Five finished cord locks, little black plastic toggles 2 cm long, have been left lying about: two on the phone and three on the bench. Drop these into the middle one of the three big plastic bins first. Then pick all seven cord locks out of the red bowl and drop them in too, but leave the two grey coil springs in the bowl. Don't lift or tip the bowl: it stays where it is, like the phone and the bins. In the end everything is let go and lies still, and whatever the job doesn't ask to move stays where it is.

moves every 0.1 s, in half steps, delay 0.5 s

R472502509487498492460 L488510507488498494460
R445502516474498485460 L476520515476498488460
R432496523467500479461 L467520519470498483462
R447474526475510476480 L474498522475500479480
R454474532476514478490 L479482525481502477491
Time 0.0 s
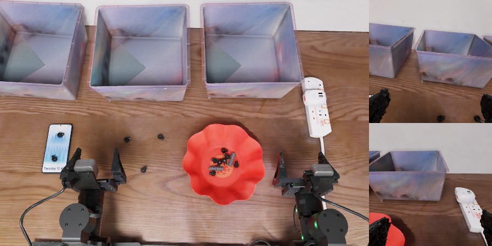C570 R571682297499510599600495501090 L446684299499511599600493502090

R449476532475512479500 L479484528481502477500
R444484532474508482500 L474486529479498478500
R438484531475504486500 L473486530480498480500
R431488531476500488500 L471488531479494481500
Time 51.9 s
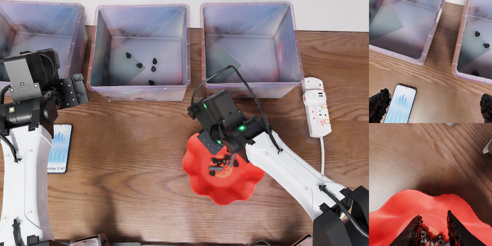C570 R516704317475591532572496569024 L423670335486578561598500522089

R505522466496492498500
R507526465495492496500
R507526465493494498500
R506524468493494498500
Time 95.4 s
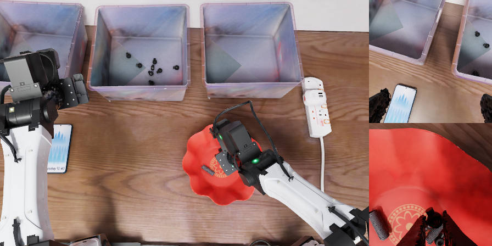C570 R531716308488590543585487551015 L423670335486578561598500522089

R426408595511498514490
R416398605513498518490
R418402601510498517490
R417408596509498518490
R414410599510496520490
R411412598509496523490
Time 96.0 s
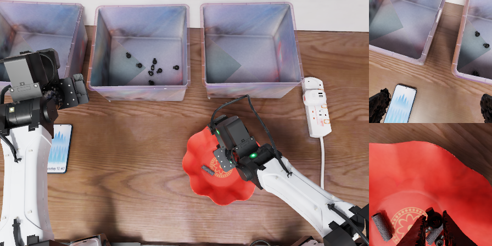C570 R528711312488590543585487551015 L423670335486578561598500522089

R420430587508494521490
R429446575507496520490
R435466570505496516490
R435476570506496515490
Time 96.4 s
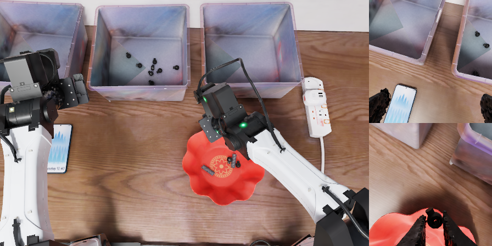C570 R517695329482585549586489550015 L423670335486578561598500522089

R433488571506494515490
R433496571506494515490
R431502575509494516490
R431506575511494514490
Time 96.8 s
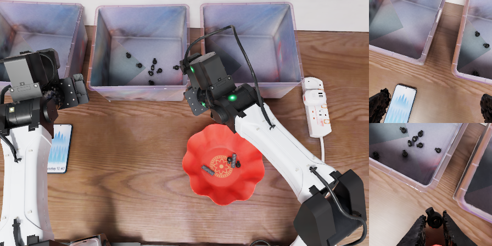C570 R506684343474580554586494550015 L423670335486578561598500522089

R432508573511494514490
R432510573511494514490
R451506551507496512518
R469502528504496509518
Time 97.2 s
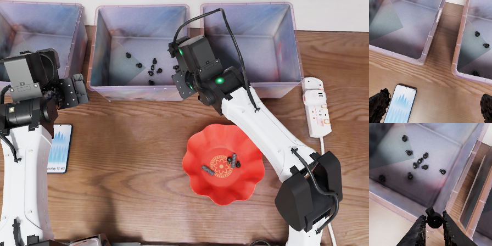C570 R497682354469577557586497551015 L423670335486578561598500522089

R481494514503496508514
R480488513505496506500
R481490511503496508500
R482492513502496506500
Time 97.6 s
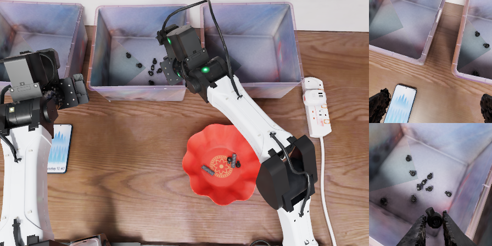C570 R489684365465572560586498552016 L423670335486578561598500522089

R503484488497492500500
R527478465490488493500
R546470444489484488500
R554448438494480489500
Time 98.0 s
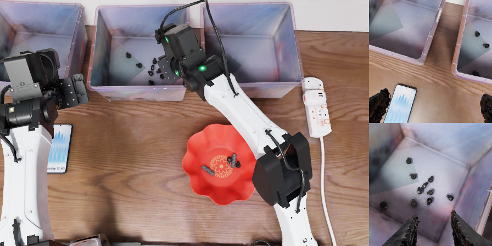C570 R487685366464571560585499552032 L423670335486578561598500522089

R563438434497478490500
R569450432496478488500
R568476430494478485500
R565498427493478483500
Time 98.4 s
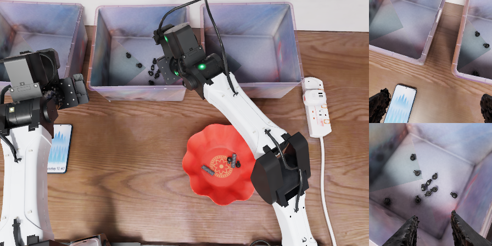C570 R487686363463575555584501555032 L423670335486578561598500522089

R563510426491476482500
R564512425491476482500
R564514428494476482500
R562518429495476484500
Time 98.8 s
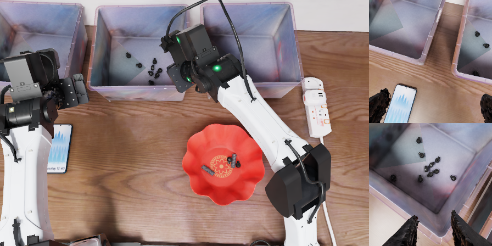C570 R493680354462579549579500562032 L423670335486578561598500522089

R561526430495476484500
R559532432495476484500
R559538434495476484500
R556540438497476485500
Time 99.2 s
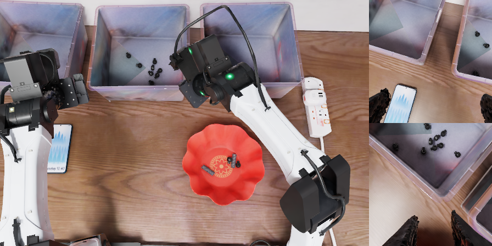C570 R502684342466586538571497570032 L423670335486578561598500522089

R554540442499476486500
R553542444499476486500
R553544444497476485500
R551548445497476485500
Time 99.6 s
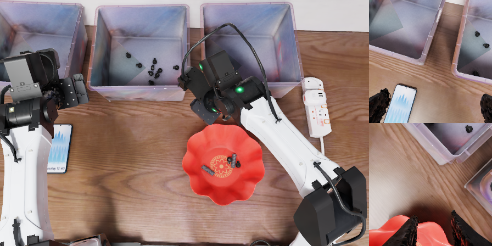C570 R510690331470590530563495578032 L423670335486578561598500522089

R552550446497476485500
R551550445497476485500
R541530462500482490500
R539526466498484491500
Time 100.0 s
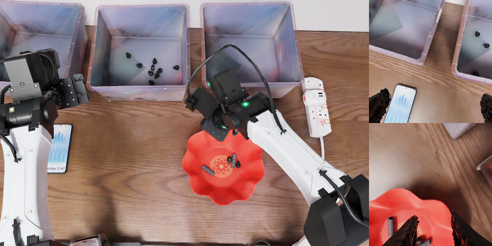C570 R516699322474593524553494584032 L423670335486578561598500522089

R539524469498484491500
R539528466498486491500
R531520475500488493500
R529516476501490494500
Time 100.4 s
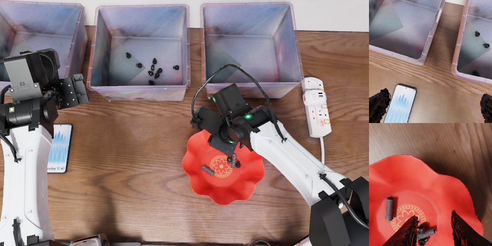C570 R521707314477596518545494589032 L423670335486578561598500522089

R527512480501492494500
R531514477500492493500
R529512481501492494500
R529512481501494494500
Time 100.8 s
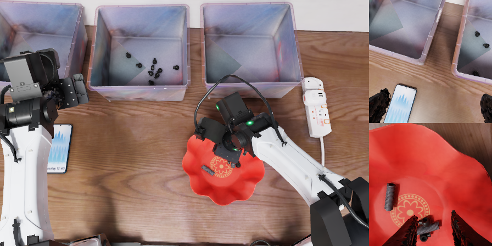C570 R525713309480597513537495593032 L423670335486578561598500522089

R529512481501494494500
R527510483501494494500
R527508485501494494500
R523504488501496494500
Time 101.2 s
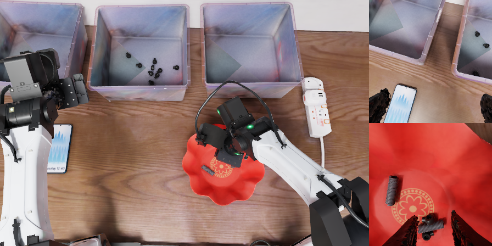C570 R527716307481598511533496594032 L423670335486578561598500522089

R523502491
R521502492
R521500492
R521500492
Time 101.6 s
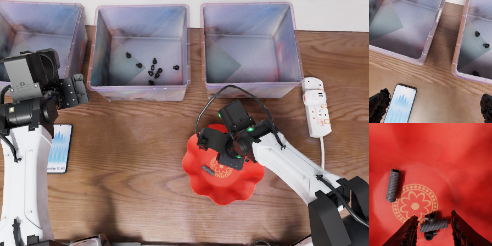C570 R528718305482598509531496595032 L423670335486578561598500522089

R521500492
R517500493
R509498496
R505500496
hold
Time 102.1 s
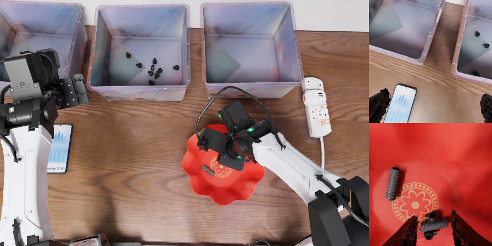C570 R528718305483598509530496595032 L423670335486578561598500522089

hold
hold
hold
R502510493497484500500
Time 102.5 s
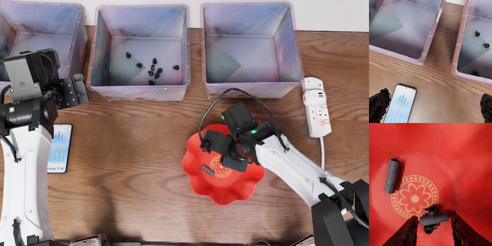C570 R530718304484598510529495595032 L423670335486578561598500522089

R503522488495470496500
R500520487495472496500
R499520488493480498500
R499518488492490499500
R499518488492494499500
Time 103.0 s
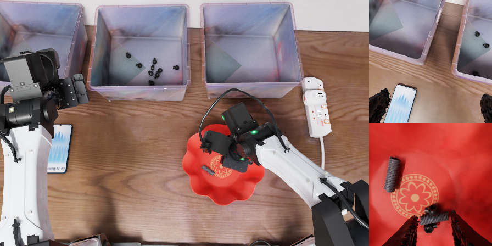C570 R531718303484598510529495596032 L423670335486578561598500522089

R497518490493496500500
R499518488490498500500
R497528490490498500500
R498534494489500498500
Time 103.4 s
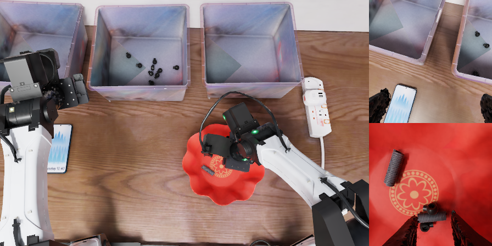C570 R531719303485598509518493598032 L423670335486578561598500522089

R498538497490500497500
R497540502493500498500
R495530506
R495522506497500500500
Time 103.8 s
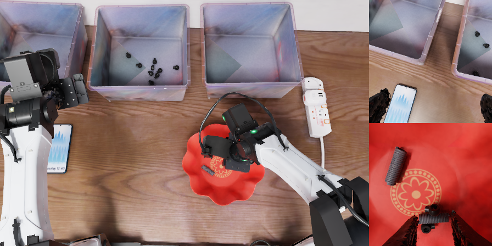C570 R532720302485599507516496599032 L423670335486578561598500522089

R495510504
R494506505
R493498508
R492498509
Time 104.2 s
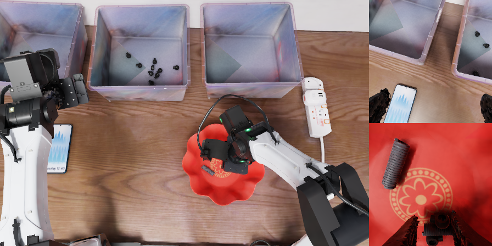C570 R532727301488599500516502599032 L423670335486578561598500522089

R492498509
R492498509
R493498508
R493498508
